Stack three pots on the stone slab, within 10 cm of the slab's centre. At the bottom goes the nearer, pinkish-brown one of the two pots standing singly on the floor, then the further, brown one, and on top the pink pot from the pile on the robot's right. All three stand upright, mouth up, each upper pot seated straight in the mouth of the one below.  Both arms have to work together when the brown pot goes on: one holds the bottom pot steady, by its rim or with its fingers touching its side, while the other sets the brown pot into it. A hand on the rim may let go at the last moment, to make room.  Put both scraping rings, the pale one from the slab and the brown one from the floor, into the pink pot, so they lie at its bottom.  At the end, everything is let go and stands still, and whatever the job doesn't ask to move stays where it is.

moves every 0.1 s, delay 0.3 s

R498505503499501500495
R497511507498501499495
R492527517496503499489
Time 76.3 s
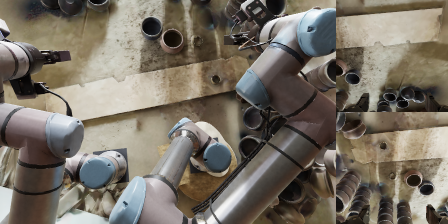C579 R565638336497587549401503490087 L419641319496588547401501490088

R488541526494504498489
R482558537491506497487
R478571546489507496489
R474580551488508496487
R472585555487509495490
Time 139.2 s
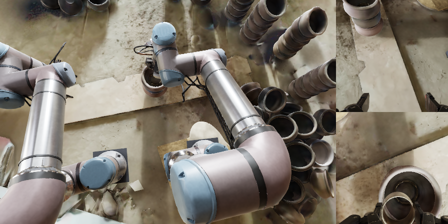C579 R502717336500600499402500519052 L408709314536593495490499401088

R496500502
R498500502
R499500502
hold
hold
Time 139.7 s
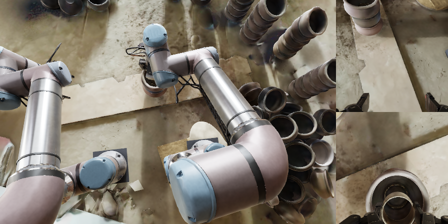C579 R496718336500600499402500519052 L406709313537593496489500401088

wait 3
R501504500500500499490
R500508500501500498490
R500519500501500497490
R499529499502500496490
R499537499502500496490
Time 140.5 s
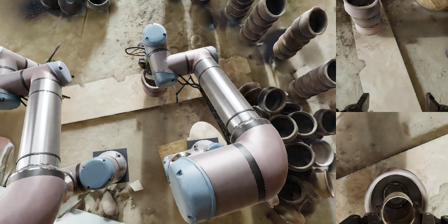C579 R496718336500600500402500519052 L406709313537593496489500401088

R499542499501500497490
R500540499
R500536499
R500528499
R500520499
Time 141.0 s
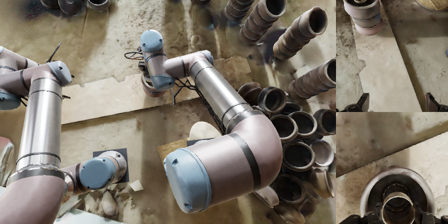C579 R496726337503600502402503519052 L406709314537593496489500401088

R500513498
R500508498
R500504498
R500503499
R500502499
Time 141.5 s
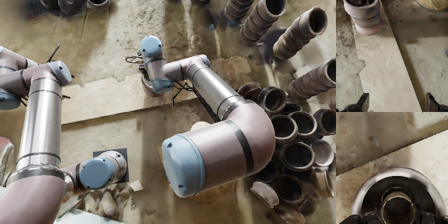C579 R496734337504600502402503519052 L406709314537593496489500401088

hold
hold
hold
hold
hold
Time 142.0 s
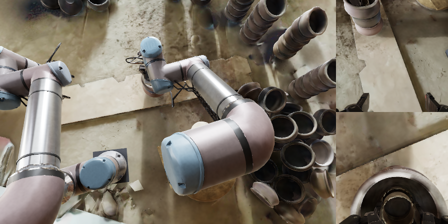C579 R496735337504600502402504519052 L406709314537593496489500401088

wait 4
R500500500
R500500500500500500514
R500500500500500500507
R500500500500500500507
R500500500500500500507
R500500500500500500506
hold
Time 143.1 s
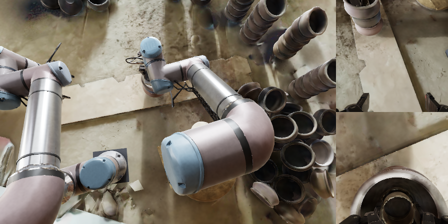C579 R496735336504600501402504519052 L406709313537593496489500401088

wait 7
R500496500
R500492500
R500480500
R500468500
R500454503501500500515
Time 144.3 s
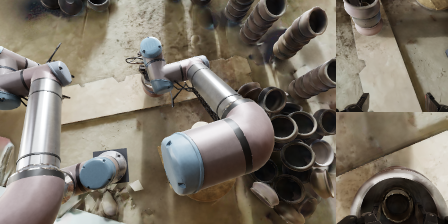C579 R496735336504600501402504519059 L406709313537593496489500401088

R501443505500500501515
R502432510500500501529
R503425515499500502529
R504424518499500503519
R504425520499500504514
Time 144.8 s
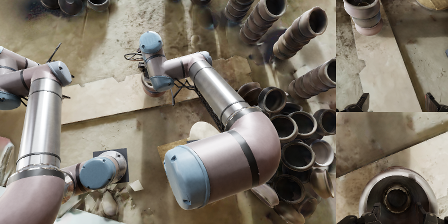C579 R496725337504600501402504519064 L406709313537593496489500401088

R503439518499500503505
R503451515
R502468510
R501480506
R501489503
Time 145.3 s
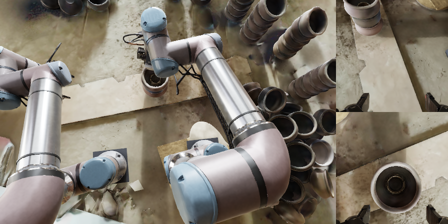C579 R497704342501600500402501519088 L406709313537593496489500401088

R501494502
R501496501
R500498501
hold
hold
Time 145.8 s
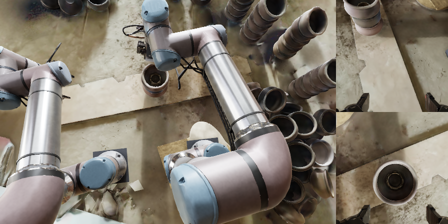C579 R497698343501600500402501519088 L406709313537593496489500401088

hold
hold
hold
hold
hold
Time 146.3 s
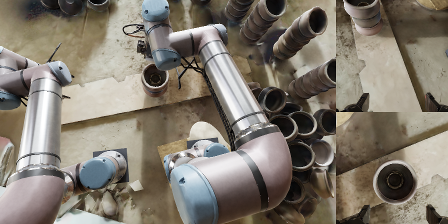C579 R497698344500600500402500519088 L406709313537593496489500401088

hold
hold
hold
hold
hold
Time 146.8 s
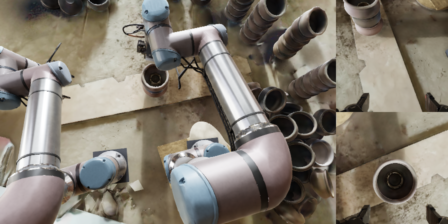C579 R497698344500600500402500519088 L406709313537593496489500401088

hold
hold
hold
hold
hold
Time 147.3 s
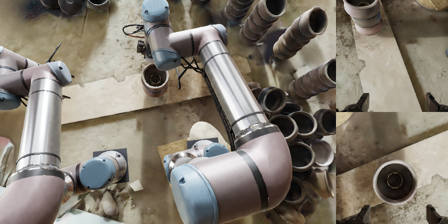C579 R497698344500600500402500519088 L406709313537593496489500401088

done
